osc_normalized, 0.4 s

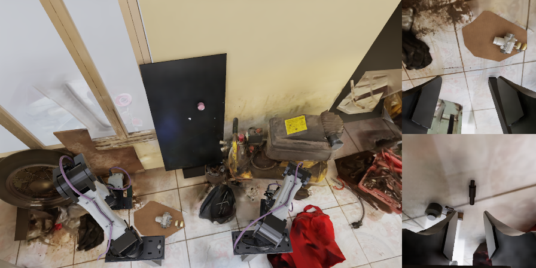R 183 -367 48, 15 -2 -99, -21 -98 -1, 42. L 216 354 323, 41 -2 -91, -1 -100 1, 87. Camera -148 -25 1443, 54 -1 -84, -5 -100 -2

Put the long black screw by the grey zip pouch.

[-0.001, -0.002, -0.006, 0.000, 0.000, 0.000, 0.05, 0.000, 0.000, 0.000, 0.000, 0.000, 0.000, -1.00]
